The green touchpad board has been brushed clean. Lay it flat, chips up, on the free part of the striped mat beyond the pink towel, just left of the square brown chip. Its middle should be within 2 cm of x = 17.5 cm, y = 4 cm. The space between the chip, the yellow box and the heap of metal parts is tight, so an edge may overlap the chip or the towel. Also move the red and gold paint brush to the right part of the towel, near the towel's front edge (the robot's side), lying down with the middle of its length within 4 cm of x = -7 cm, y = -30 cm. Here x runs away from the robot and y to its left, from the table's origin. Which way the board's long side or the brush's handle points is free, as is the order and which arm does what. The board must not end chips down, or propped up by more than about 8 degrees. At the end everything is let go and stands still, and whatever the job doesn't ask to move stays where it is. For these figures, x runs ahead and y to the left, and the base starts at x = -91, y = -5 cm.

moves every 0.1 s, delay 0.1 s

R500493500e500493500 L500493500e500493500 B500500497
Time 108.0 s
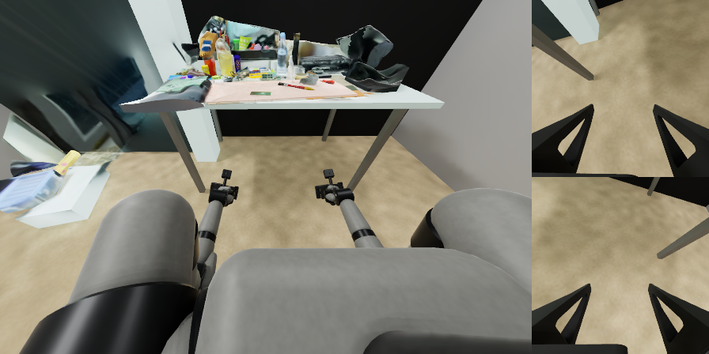C546 R580660382511568572598481503090e570603266 L442659382487567573597523496089e451603265

R502486500e500486500 L501487499e501486499
R502480500e501480500 L501481499e501481500
R502479500e501478500 L500479499e500479499
R502479500e500478500 L500479499e500478499
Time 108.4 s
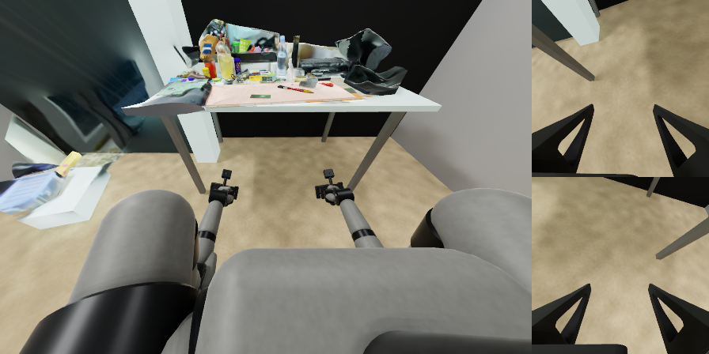C546 R580660382511568572598481503090e570604266 L442659382487567573597523496089e451604265

R501479499e500478500 L500479499e500478500
R501478499e500477500 L500479499e501478499
R502478500e501478500 L500479499e501478500
R502478500e501478500 L501479499e500478500
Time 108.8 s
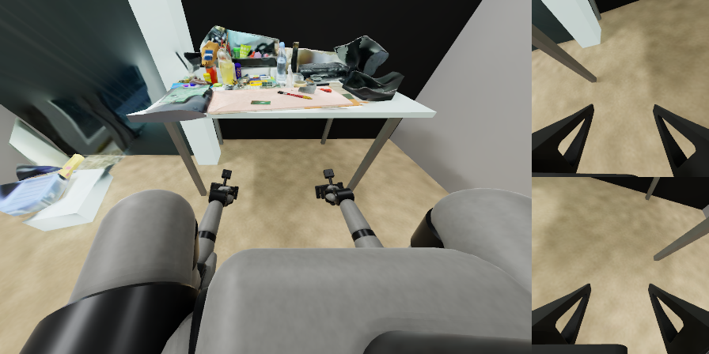C546 R580660382511568572598481503090e570604266 L442659382487567573597523496089e451604265

R501479500e500478500 L500479499e500478500
R501479499e500478500 L500479499e500478500
R501478500e500478500 L500479499e501478500
R502478500e501478500 L500479499e501478500
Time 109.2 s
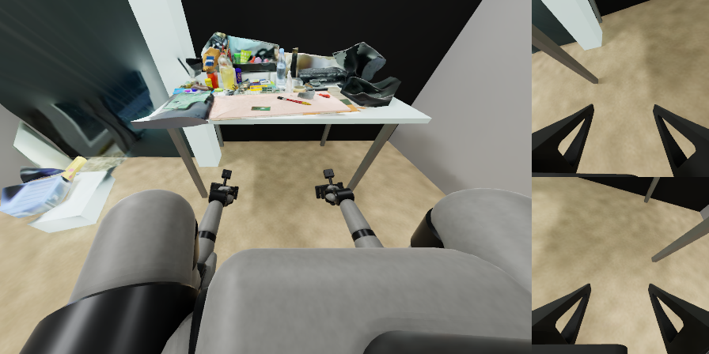C546 R580660382511568572598481503090e570604266 L442659382487567573597523496089e451604265

R502478500e501478500 L501479499e500478500
R501478500e501478500 L501479499e500478500
R501479499e500478500 L500479499e501478500
R502479499e500478500 L500479499e501478500
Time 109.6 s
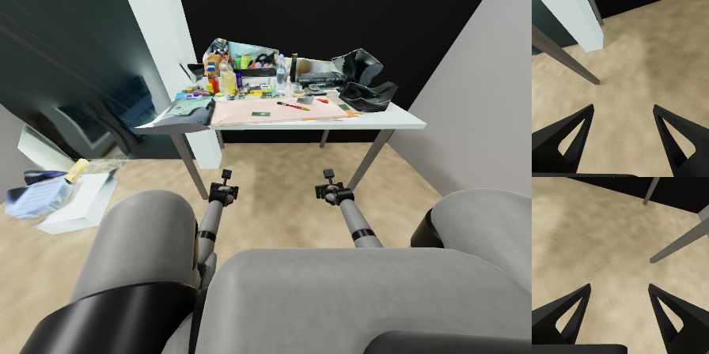C546 R580660382511568572598481503090e570604266 L442659382487567573597523496089e451604265

R501479500e500478500 L500479499e500478500
R502478500e501478500 L500479499e500478500
R502478500e501478500 L500479499e500479500
R501479499e500478500 L501479499e501478500
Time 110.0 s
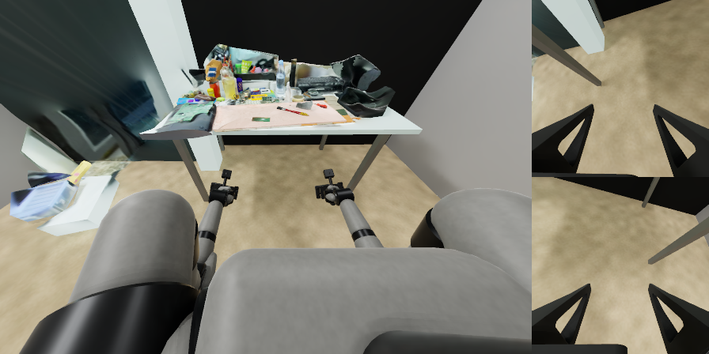C546 R580660382511568572598481503090e570604266 L442659382487567573597523496089e451604265

R501479500e500478500 L501479499e501478500
R501479500e500478500 L500479499e500478500
R501478500e501478500 L500479499e500478500
R501478500e501478500 L500479499e500478500
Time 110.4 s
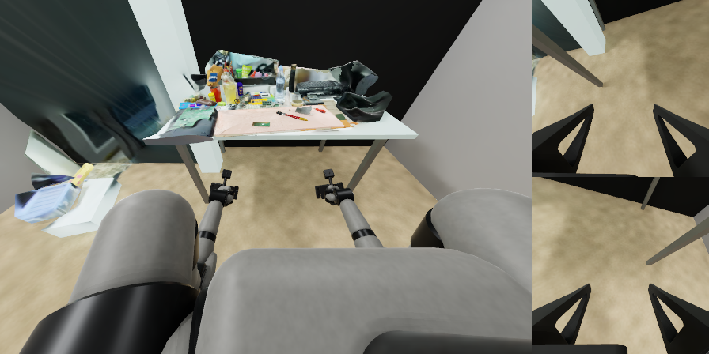C546 R580660382511568572598481503090e570604266 L442659382487567573597523496089e451604265

R502478500e500478500 L500478500e501478500
R502478500e500478500 L500479499e501478500
R501479499e501478500 L501479499e500478500
R501479499e501478500 L501479499e500478500
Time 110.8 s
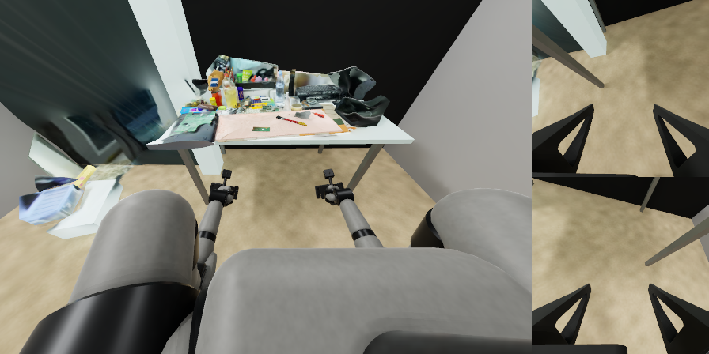C546 R580660382511568572598481503090e570604266 L442659382487567573597523496089e451604265

R502479500e500478500 L500479499e500478500
R502478500e500478500 L500479499e501479499
R501478500e500478500 L500479499e501479500
R501479500e500478500 L501479499e500478500
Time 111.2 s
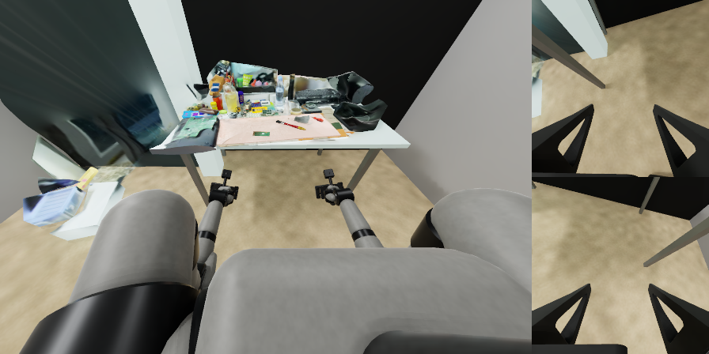C546 R580660382511568572598481503090e570604266 L442659382487567573597523496089e451604265

R501478500e500478500 L500479499e500478500
R501478500e501478500 L500479499e500478500
R501479499e501478500 L500479499e501478500
R502478500e500478500 L500479499e501478500
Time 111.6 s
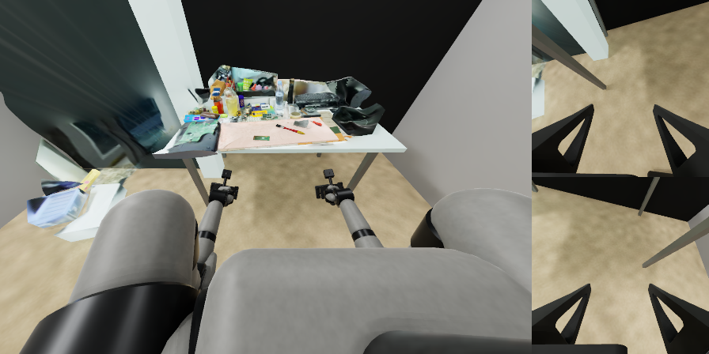C546 R580660382511568572598481503090e570604266 L442659382487567573597523496089e451604265

R502478500e500478500 L501479499e501478500
R501478500e501478500 L501479499e500478500
R502478500e501478500 L500479500e500478500
R502479499e500478500 L500479500e500478500
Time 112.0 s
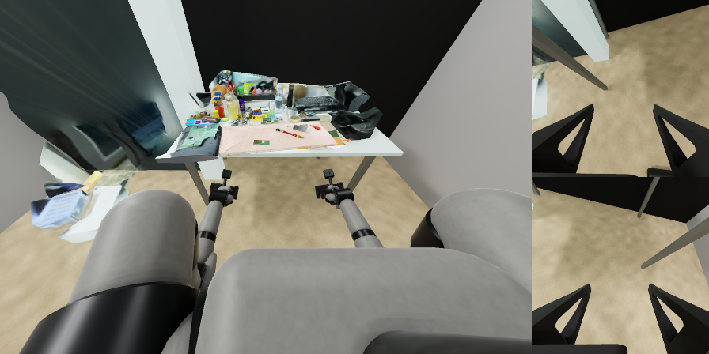C546 R580660382511568572598481503090e570604266 L442659382487567573597523496089e451604265

R501479499e500478500 L500478499e500478499
R501478500e500478500 L500478499e500478499
R501478500e500478501 L500479499e500478499
R502478500e501478500 L500479499e501478500
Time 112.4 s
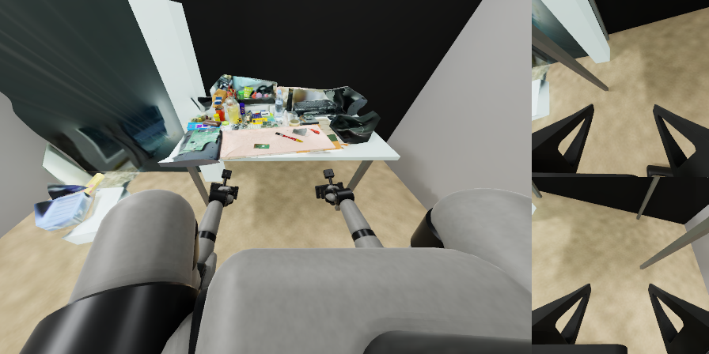C546 R580660382511568572598481503090e570604266 L442659382487567573597523496089e451604265

R502478500e501477500 L501479499e501478500
R501478500e501478500 L501479499e501478500
R501478500e500478500 L500479499e500478500
R502479500e500478500 L500479499e500478500
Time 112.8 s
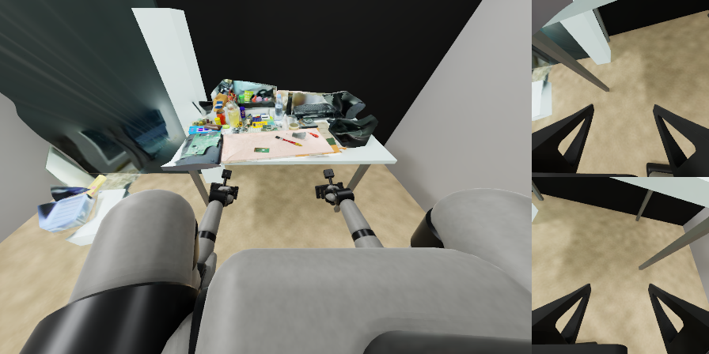C546 R580660382511568572598481503090e570604266 L442659382487567573597523496089e451604265

R502479499e500478500 L500479499e500478500
R502478500e501478500 L500479499e501478500
R502479500e501478500 L500479499e501479500
R501479500e500479500 L501480499e500479500
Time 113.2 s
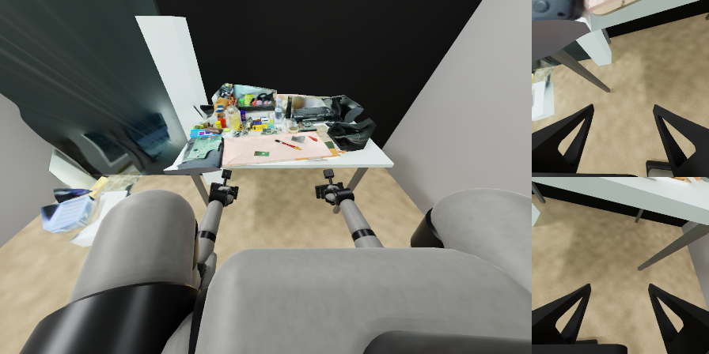C546 R580660382511568572598481503090e570604266 L442659382487567573597523496089e451604265

R501486500e500486500 L501487499e500486500
R501493499e500493500 L500493500e500493500
R502498499e501497500 Le501498500
Re501499500 Le500499499
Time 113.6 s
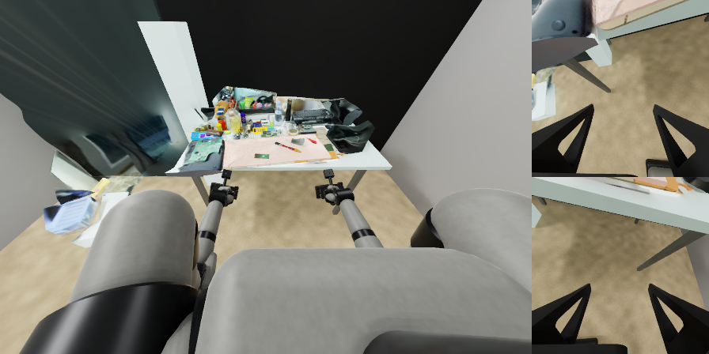C546 R580660382511568572598481503090e571604266 L442659382487567573597523496089e451604265

Re500499501 Le500500499
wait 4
R488494493497494499460 L502495489496507502484
R477488487493489498460 L505490478492513505484
R469485483492485498465 L503487472490516506492
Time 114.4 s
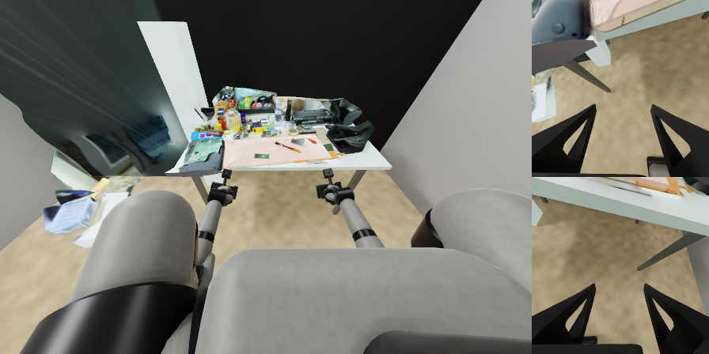C546 R576657381508571571597479510054e573603265 L443656379490569572596526488072e447602263

R472488481492486497486 L504493469488517506500
R473489480491486497500 L504494469488517506500
R472489480491486497500 L505491470489517506500
R472486482492486497500 L505490470489517505500
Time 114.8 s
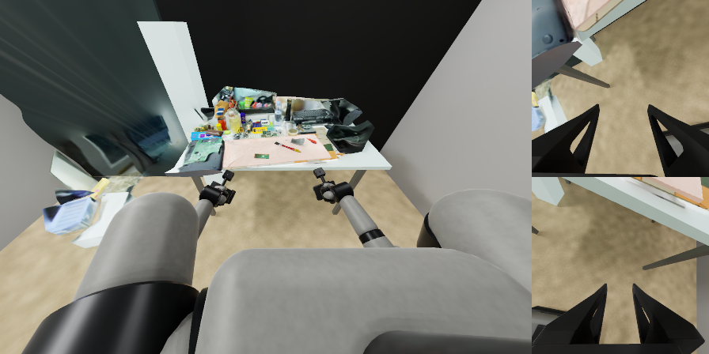C546 R564654372498579561592478532039e580601263 L445651368500578562588530462072e433596258

R472482485493485498500 L504491469488516505500
R472482485493485498500 L504491470489516506500
R473483484492486497500 L505489471489517506500
R471483484492486498500 L504486473489517506500
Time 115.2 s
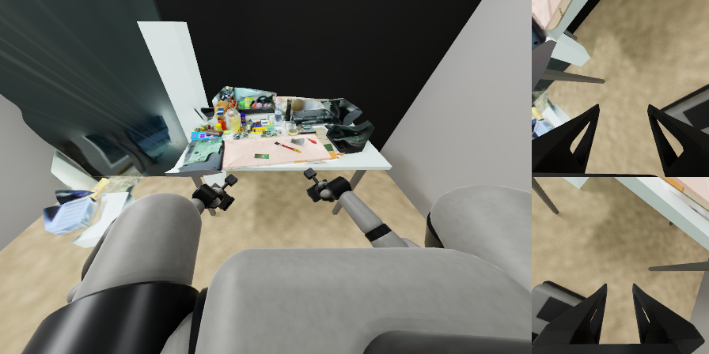C546 R553649366490584553584479549039e585596265 L447649358506586550576529442072e422587256

R471481485492486498500 L502485474490516506500
R473482485492486497500 L502486473490516506500
R472482485492485497500 L502487472489516506500
R473481485493486498500 L501486473489516507500
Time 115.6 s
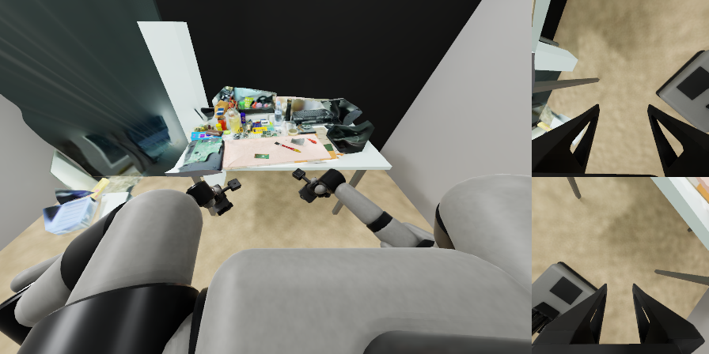C546 R541643359484591539572484568039e589589272 L450645347509593535558524422072e413574257

R473481486493486498500 L501484475490516507500
R472482485492486498500 L501484475490517507500
R472482485492486497500 L501484475491517506500e492457509
R477483487493488497500 L502485478492515505500e495461508
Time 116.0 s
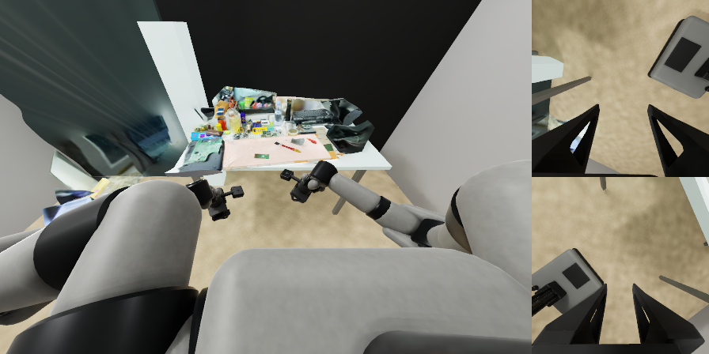C546 R529637351480595524554490584039e590579282 L452640333507598517534513407072e408558260

R477485489494489498500 L501484484493512505500
R482488492495491498500 L501486489495511504500
R490493495497495499500 L502492493497507502500
R492493495498496500500e499484510 L501495492497505502500
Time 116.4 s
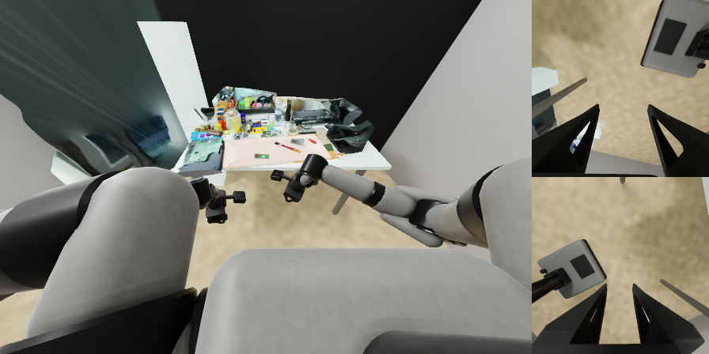C546 R521633348480597516543494590039e589572289 L452636328503600508520507402072e407549262

R492495493497496499500e498483510 L502495491497505502500e501484504
R493493498499496498500 L503494491497505501500e502481505
R494494500499497499500 L499492499499504501500
R492494498499497500500 L498491502500504502500
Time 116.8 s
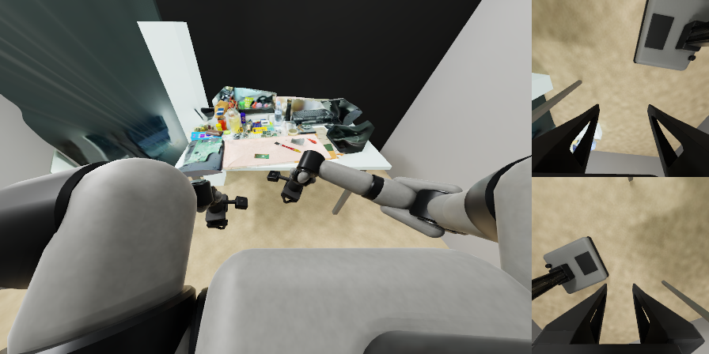C546 R518631345481597512539497592039e588567292 L454635324502600503513503401072e407545263

R493497495497497500500 L499495497498504502500
R493496495497497499500e497486508 L501497492497504501500
R493496495498497499500e497485508 L501496494498504501500e502487503
R496495501 L500496496e502488503
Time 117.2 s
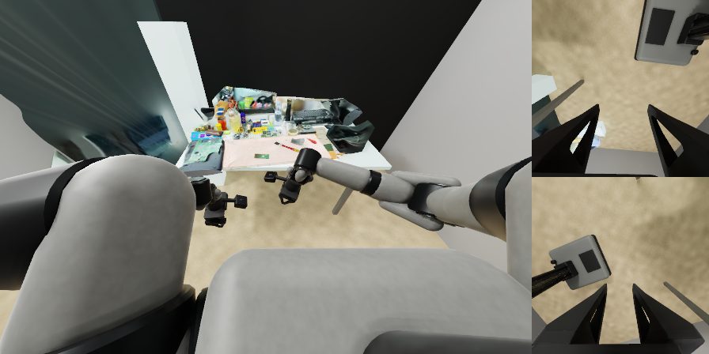C546 R516631343481598506535501594039e587565294 L454634322500600501509501400072e407543263

R499496503 L498495503
R500499501 L500496506
L501498504
L501498504
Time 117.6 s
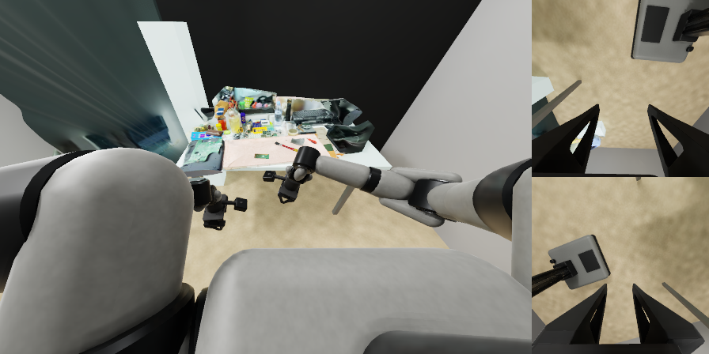C546 R516630343481598507534500594039e586563295 L453634320499600499508499400072e407540263

L501498504
L500498503
L500498502
hold
B505499500
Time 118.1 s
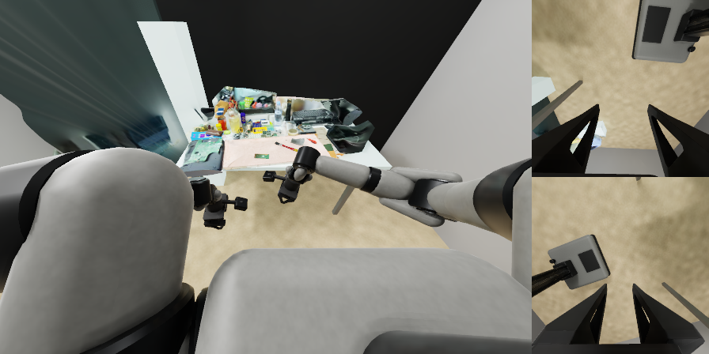C546 R516630343481598507534500594039e586563295 L453634321499600500507500400072e407540264

B510498499
B515498499
B518497498
B519497498
B519496498
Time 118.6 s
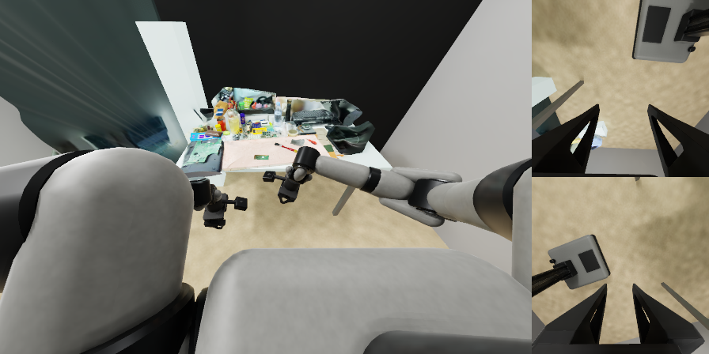C546 R515630343481598507534500594039e586563295 L453634321499600500507500400072e407540263

B519496498
B519496498
B519496498
B519496498
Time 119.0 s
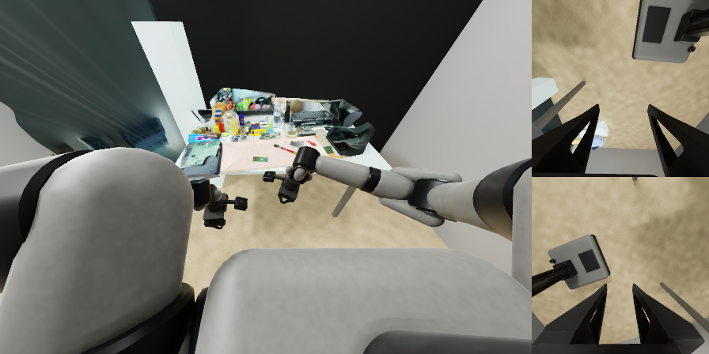C546 R515630343481598507534500594039e586563295 L453634321499600500507500400072e407540263

B519496498
B519496498
B519497498
B518497498
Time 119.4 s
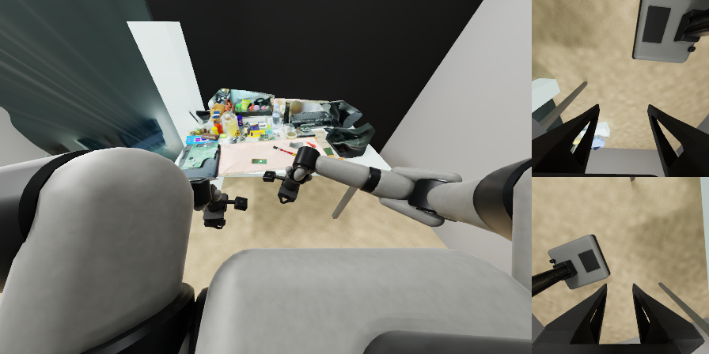C546 R515630343481598507534500594039e586563295 L453634321499600500507500400072e407540263

B518497497
B518496497
B519496498
B519496498
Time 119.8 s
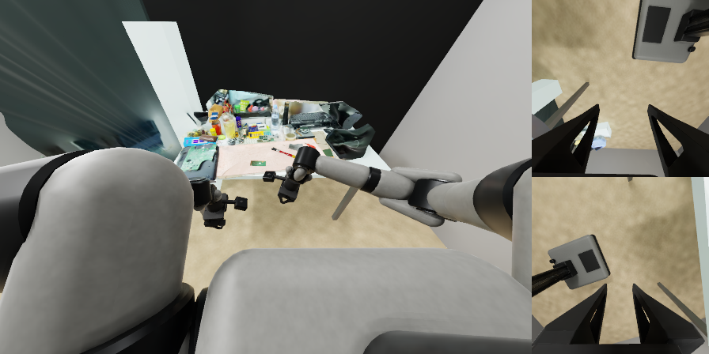C546 R515630343481598507534500594039e586563295 L453634321499600500507500400072e407540263

B519496498
B519496498
B519496498
B519496498
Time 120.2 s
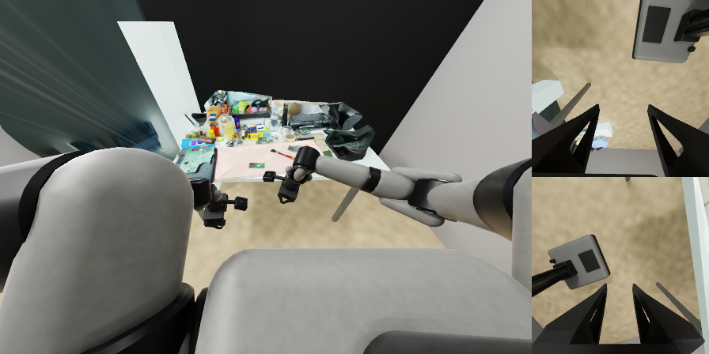C546 R515630343481598507534500594039e586563295 L453634321499600500507500400072e407540263

B519496498
B519497498
B519497498
B519497498
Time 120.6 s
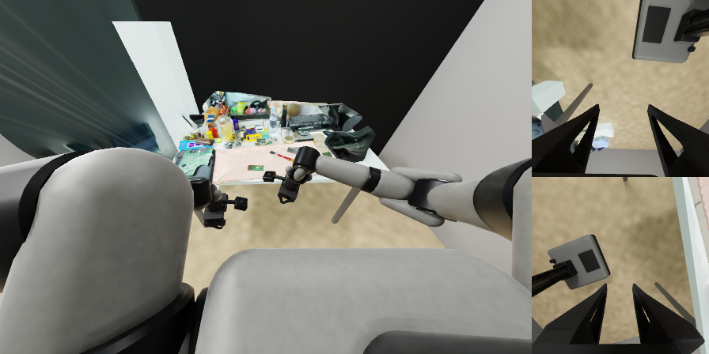C546 R515630343481598507534500594039e586563295 L453634321499600500507500400072e407540263

B519496498
B519496498
B519496498
B519496497
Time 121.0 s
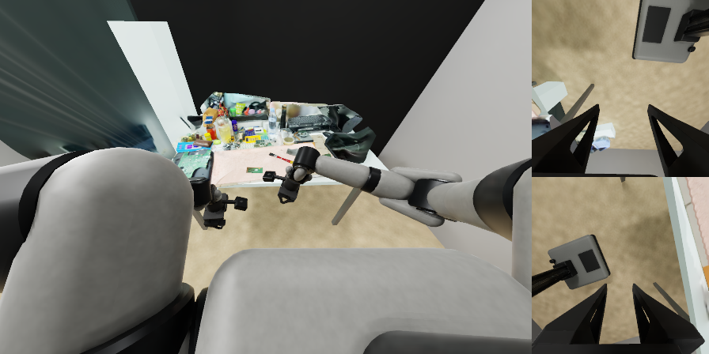C546 R515630343481598507534500594039e586563295 L453634321499600500507500400072e407540263

B518496498
B518496498
B518496498
B519497498
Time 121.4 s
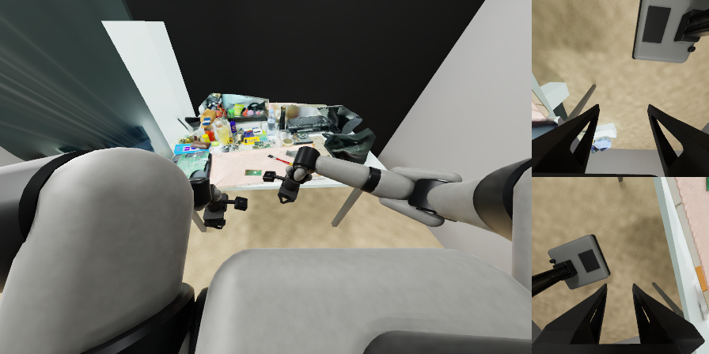C546 R515630343481598507534500594039e586563295 L453634321499600500507500400072e407540263

B519497498
B519497498
B519496498
B519496497
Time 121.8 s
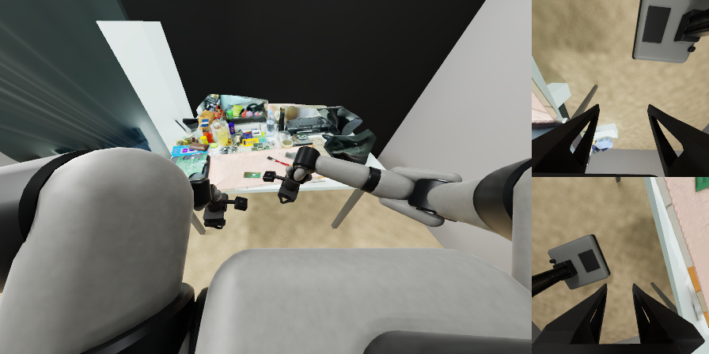C546 R515630343481598507534500594039e586563295 L453634321499600500507500400072e407540263

B519496498
B519496498
B519496498
B519496498
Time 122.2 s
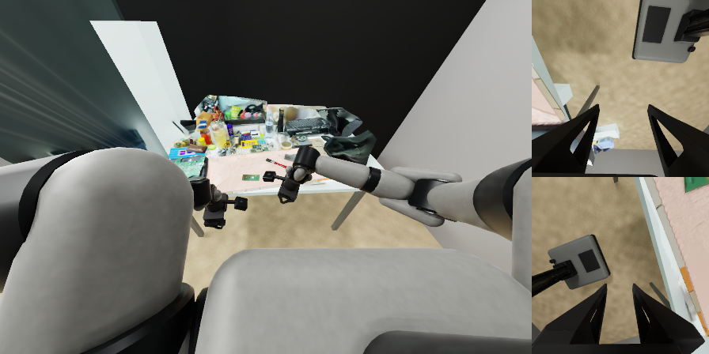C546 R515630343481598507534500594039e586563295 L453634321500600500507500400072e407540263

B519496497
B519497498
B519497498
B519497498
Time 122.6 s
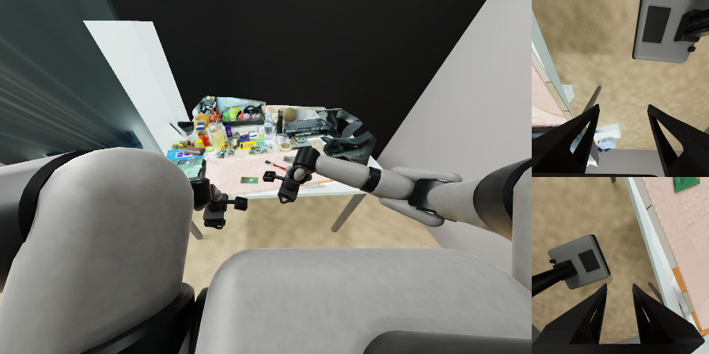C546 R515630343481598507534500594039e586563295 L453634321500600500507500400072e407540263

B519496498
B519496498
B518496498
B518496498
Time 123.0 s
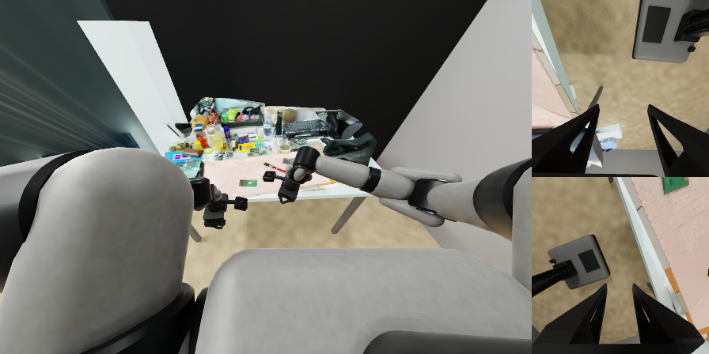C546 R515630343481598507534500594039e586563295 L453634321500600500507500400072e407540263

B518496498
B519496498
B519496497
B519497498
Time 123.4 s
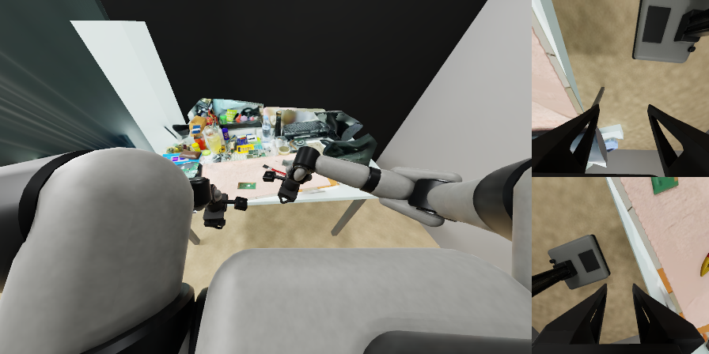C546 R515630343481598507534500594039e586563295 L453634321500600500507500400072e407540263

B519497498
B519497498
B519496498
B519496498
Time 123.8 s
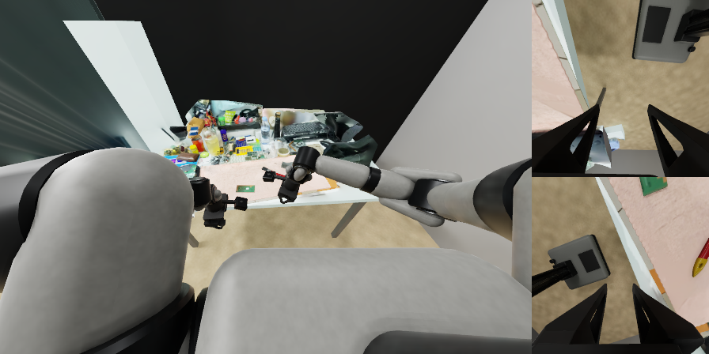C546 R515630343481598507534500594039e586563295 L453634321500600500507500400072e407540263

B519496498
B519496497
B519496497
B519496498
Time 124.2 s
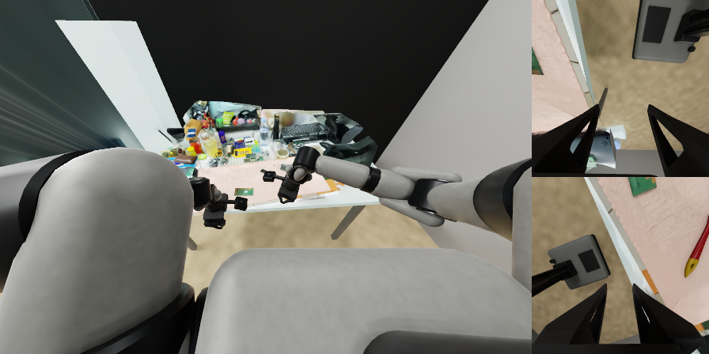C546 R515630343481598507534500594039e586563295 L453634321500600500507500400072e407540263

B519496498
B519497498
B519497498
B519497498
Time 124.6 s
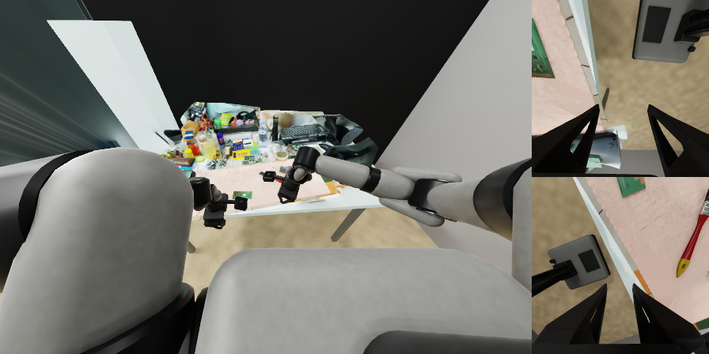C546 R515630343481598507534500594039e586563295 L453634321500600500507500400072e407540263

B519496498
B519496498
B519496498
B518496498
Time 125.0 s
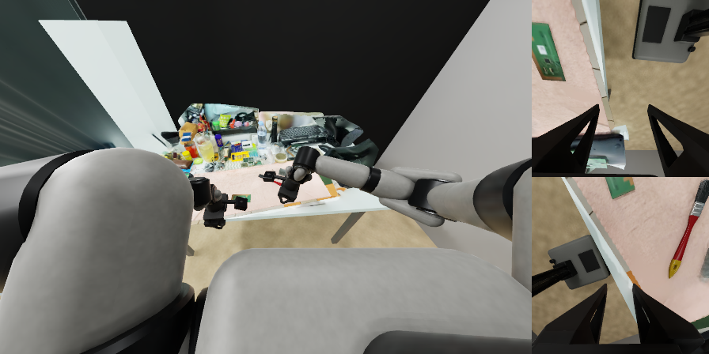C546 R515630343481598507534500594039e586563295 L453634321500600500507500400072e407540263

B518496498
B518496498
B519496498
B519497498
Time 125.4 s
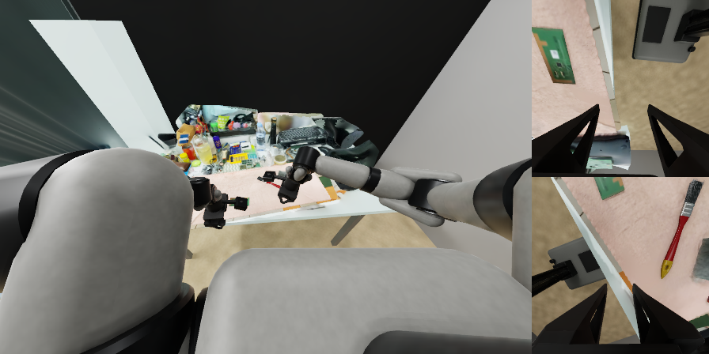C546 R515630343481598507534500594039e586563295 L453634321500600500507500400072e407540263

B519497498
B519497498
B519496498
B519496498
